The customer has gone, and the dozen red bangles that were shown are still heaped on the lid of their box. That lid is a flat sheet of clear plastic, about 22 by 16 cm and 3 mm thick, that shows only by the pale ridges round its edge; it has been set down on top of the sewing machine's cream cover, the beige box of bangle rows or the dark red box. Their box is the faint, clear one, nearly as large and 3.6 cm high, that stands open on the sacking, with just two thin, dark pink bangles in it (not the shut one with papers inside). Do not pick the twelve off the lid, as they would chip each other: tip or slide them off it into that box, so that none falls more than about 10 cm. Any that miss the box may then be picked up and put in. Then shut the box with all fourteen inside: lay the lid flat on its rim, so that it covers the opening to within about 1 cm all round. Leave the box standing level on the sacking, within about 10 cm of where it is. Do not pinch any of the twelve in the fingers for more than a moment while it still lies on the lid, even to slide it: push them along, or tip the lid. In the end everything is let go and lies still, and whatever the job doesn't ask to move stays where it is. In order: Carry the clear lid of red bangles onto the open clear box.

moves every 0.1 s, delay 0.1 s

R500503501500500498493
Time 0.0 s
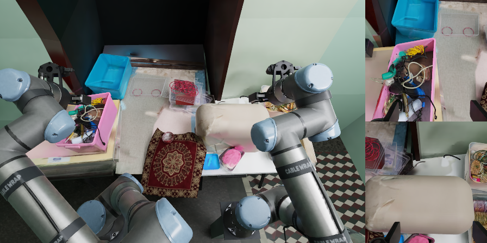C558 R584660374499589546600500502088 L404657370499587550600500501087

R501505502499500496493
R502512505498500491487
R503519508497500486487
R504526514496500477486
R505532519496500470487
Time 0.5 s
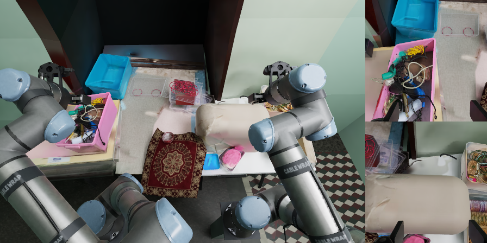C558 R585662375505589545600494501078 L404657370499587550600500501087

R503532526498499463486
R500531532500498457487
R493525538504497454486
R486520543507495452487
R474512547511493452486
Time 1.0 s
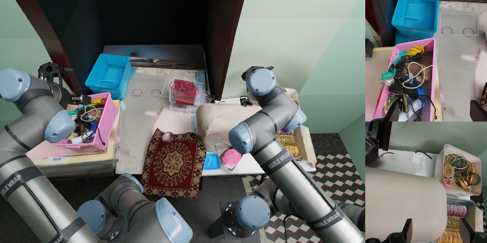C558 R586672383538582542590457503061 L404657370499587550600500501087

R463507549514490453486
R449503550517487455486
R438501550519484457487
R425502548520480460486
R415504546521477463487
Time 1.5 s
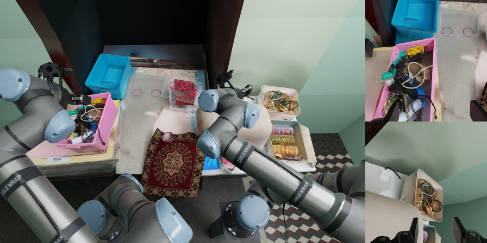C558 R575674398566549556559419501044 L404657370499587550600500501087

R406510542520475467486
R401515537519473470487
R397523532517471474486
R395530527515470476486
R395539522512469479493
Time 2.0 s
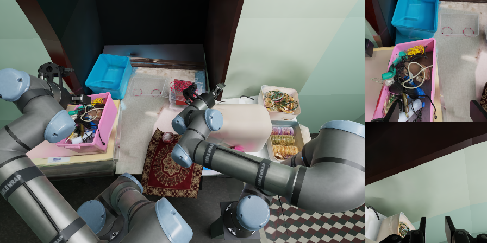C558 R549677411560513579528404494027 L404657370499587550600500501087

R395546517510468481493
R399555513507468484500
R402562509504469485500
R408572507501469487500
R412578505498470489500
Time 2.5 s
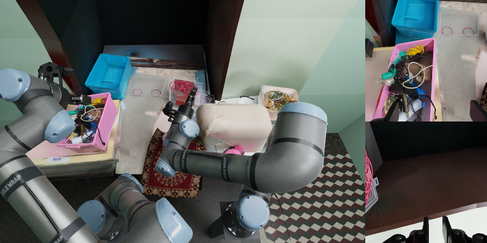C558 R518691417532495595511401491020 L404657370499587550600500501087

R423582506496473490500
R433584507494475492500
R448576511494480493500
R461569514494484495500
R475552516495490496500
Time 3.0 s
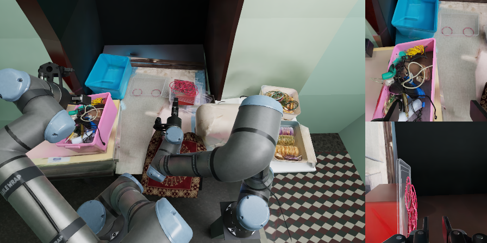C558 R496714420505496600503400496020 L404657370499587550600500501087

R486537517497494497500
R493523513498497498500
R497513509
R498507505
R499503502
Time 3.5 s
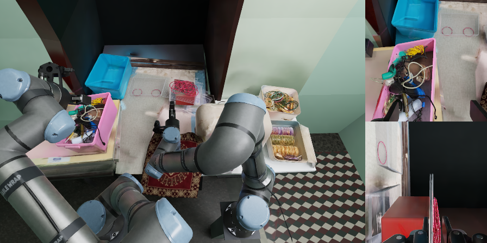C558 R492725424498500600500400500020 L404657370499587550600500501087

R499502501
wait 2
R500500502
R500500502
R500500506
R500500509
R499500516
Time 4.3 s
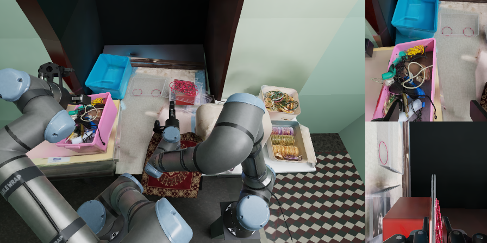C558 R491726425498500600500400500020 L404657370499587550600500501087

R499500521
R499500525
R499500528
R499500526
R499500524
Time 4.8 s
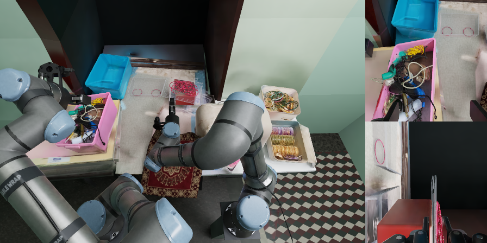C558 R491726431498500600500400500020 L404657370499587550600500501087

R499500518
R499500513
R500499508500500500489
R500499505500500500489
R500499503500500500480
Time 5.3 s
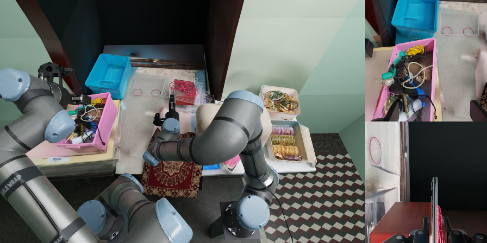C558 R491726436498500600500400500020 L404657370499587550600500501087

R500499501500500500481
R500499501500500500491
R500500500500500500492
hold
hold
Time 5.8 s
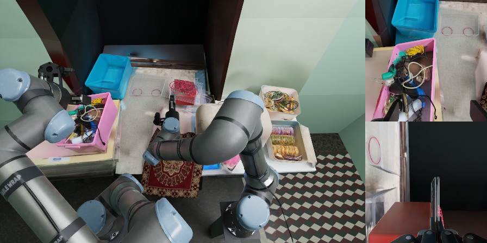C558 R491726436498500600500400500004 L404657370499587550600500501087

R500497500
R499495500
R497488501
R494482501
R483478501
R473477501
R459481502
R449485502500499501497
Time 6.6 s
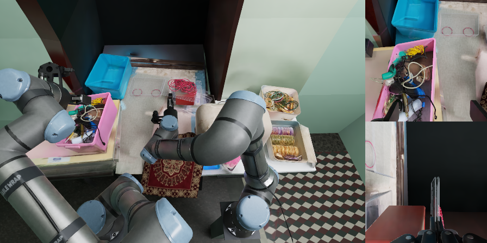C558 R488721437498500600499400500004 L404657370499587550600500501087

R437490503500497501497
R429495503500495500497
R424498503500492500497
R421500503500490500497
R420503503500489500497
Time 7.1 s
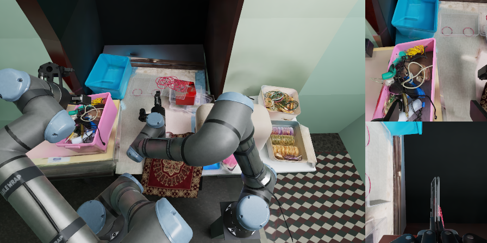C558 R469718438494500600500400500004 L404657370499587550600500501087

R419506503500488500497
R424511502499489500497
R429516502499490500497
R441524500498493500497
R452530500498496499497
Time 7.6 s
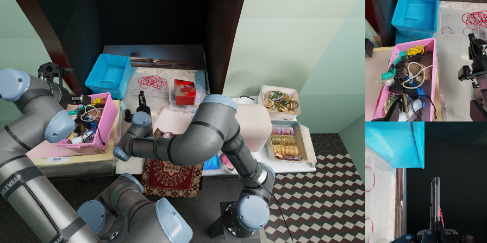C558 R446721439483501598500400501004 L404657370499587550600500501087

R467532499
R478532499498500499497
R487527499
R493521499498501500497
R496514499
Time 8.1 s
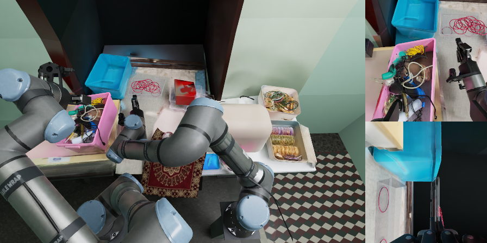C558 R437729439480503598499400503004 L404657370499587550600500501087

R498508499
R499504499
R499502500
hold
hold
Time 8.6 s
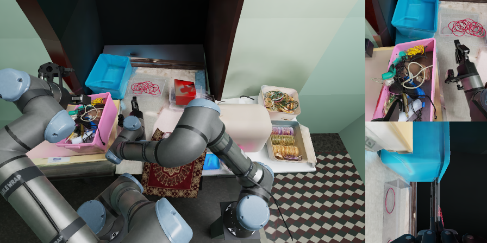C558 R436732439481504598500400504004 L404657370499587550600500501087

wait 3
R500500500
R499501500499500500497
R498504500497500500497
R496507500495500500497
R494510501492500500497
R493513501490500500497
R492514501489501500497
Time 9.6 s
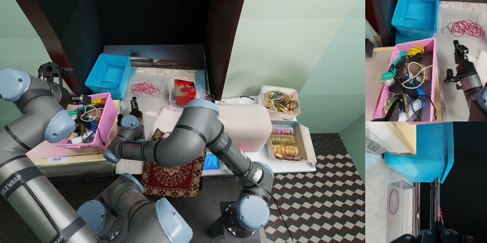C558 R435734439481507598500400508004 L404657370499587550600500501087

R492514501489501500497
R494510502489501500497
R495506502489501501497
R497501502490500501497
R499496503490500501497
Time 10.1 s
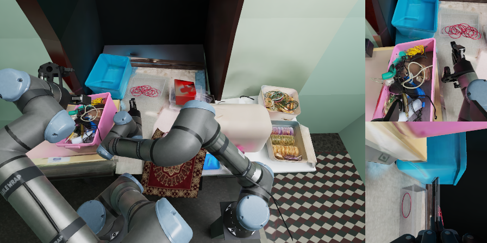C558 R433737440482519597500402519004 L404657370499587550600500501087

R500492503489500501497
R500488504488500500497
R500486505486500500497
R501485506485500500497
R501484506485500500497
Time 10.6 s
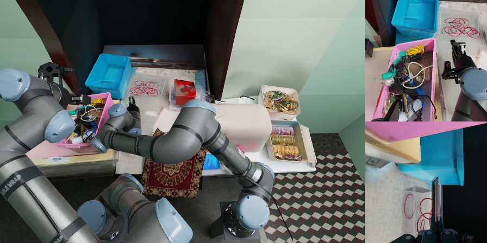C558 R432735441481530594501405530004 L404657370499587550600500501087

R501484507485500501497
R502484507485500501497
R502485507486501501497
R502487507487501500497
R501488506489501500497
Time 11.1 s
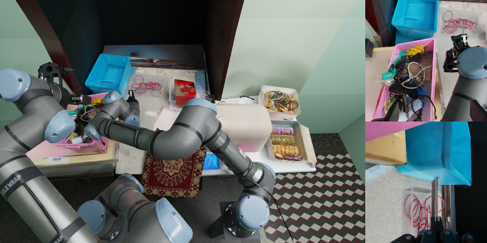C558 R432730443481544588502411545004 L404657370499587550600500501087

R501491505491500500497
R501493504493500500497
R501496503495500500497
R501497501
R501499498501500500497
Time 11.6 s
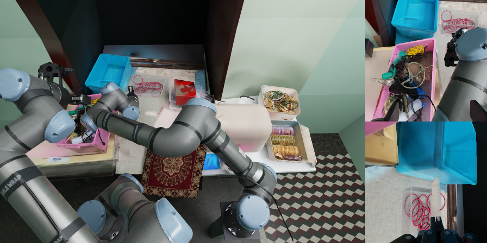C558 R432727444481551584502415553004 L404657370499587550600500501087

R501500496504500500497
R500501492507500500497
R500500488510500500497
R500500487511500500497
R500500487511500500497
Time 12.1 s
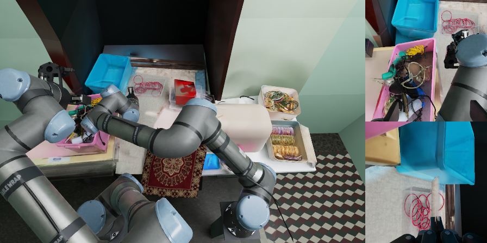C558 R432728443481548586502413549004 L404657370499587550600500501087

R501500489509500500497
R501499492507500500497
R501499495505500500497
R501498497503500500497
R501498498
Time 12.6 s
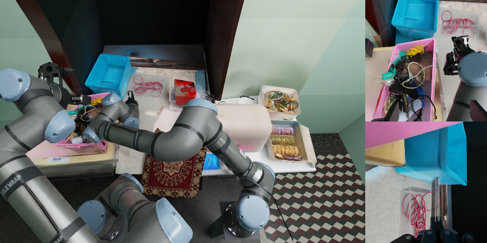C558 R432728440481540590501409541004 L404657370499587550600500501087

R501498499
R500498499
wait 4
R501499503
R501498506
R502498515498500500497
R502498525497501500497
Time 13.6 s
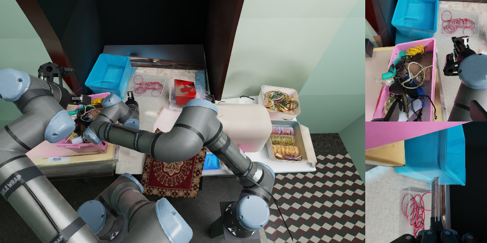C558 R432728440481539590501408540004 L404657370499587550600500501087

R503499538495501499497
R504500549494501499497
R505500559493501499497
R506499566492501499497
R506500566492501499497
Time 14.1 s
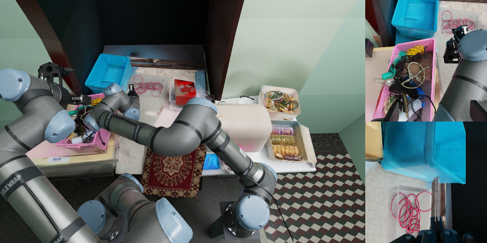C558 R433726452482543588501410544004 L404657370499587550600500501087

R507500563492501499497
R506503552493501499497
R506505543494500499497
R505510529496500499497
R504514519
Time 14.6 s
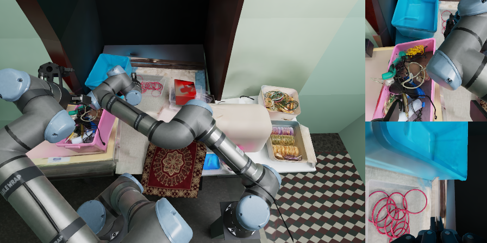C558 R435726469483550585501414551004 L404657370499587550600500501087

R503516509
R501516501
R501514493
R500513487
R500508482
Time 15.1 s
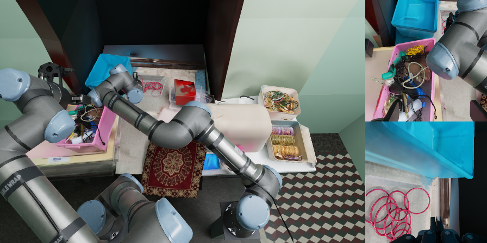C558 R435730472483551584500415552004 L404657370499587550600500501087

R499505480
R500503483
R500502486
R500501491
R500501494
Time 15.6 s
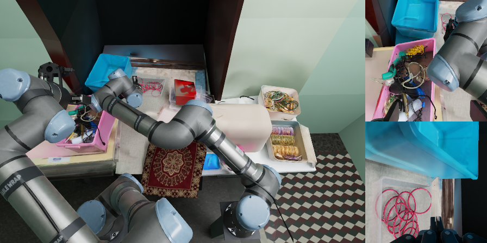C558 R435732467483551584500415552004 L404657370499587550600500501087

R500500497
hold
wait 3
R500501500501500500497
R500502500502500500497
R500505500506500500497
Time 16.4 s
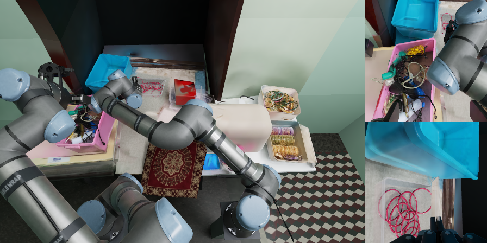C558 R435732465483551584501415552004 L404657370499587550600500501087

R501508500509500500497
R501513500513500500497
R501516500517500499497
R502519501519500499497
R502520502521500499497
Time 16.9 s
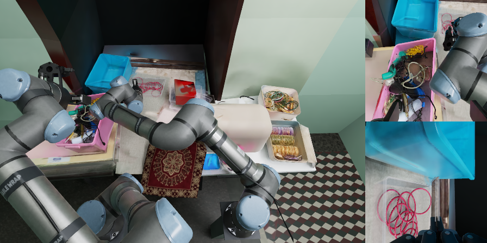C558 R435735466483542589500410543004 L404657370499587550600500501087

R502519502519500499497
R502518502517500499497
R502515500513500499497
R501514499510500499497
R501512497506500499497
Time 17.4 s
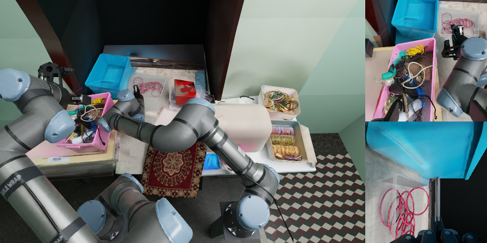C558 R435740466484525595499403525004 L404657370499587550600500501087

R500511496504500500497
R500508496
R500507496
R500505497
R500503498
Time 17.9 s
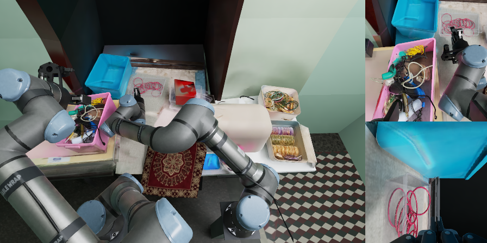C558 R435743465484521596499402521004 L404657370499587550600500501087

R500502499
hold
hold
hold
hold
R500499500499500499514
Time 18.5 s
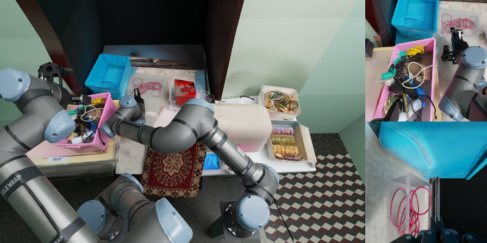C558 R436743465484521597499402521004 L404657370499587550600500501087

hold
R500497501496500500517
R499495502494500500517
R499498502490500501507
R500503502486500501505
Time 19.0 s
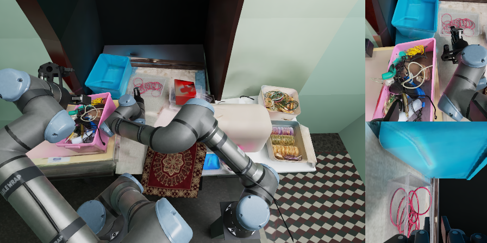C558 R435743465484523596498403523019 L404657370499587550600500501087

R501507501484500501500
R501509500483501501500
R501509498486501501500
R501508497489501501500
R500506492492500501500
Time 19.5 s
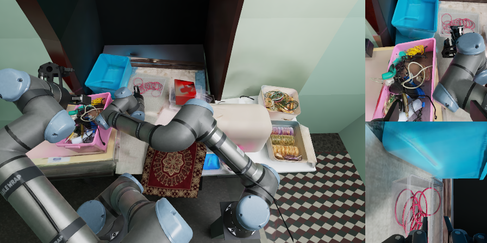C558 R435744465484537591500407538022 L404657370499587550600500501087

R500504488495500500500
R500503484
R499501480
R499497478501500500500
R499493477
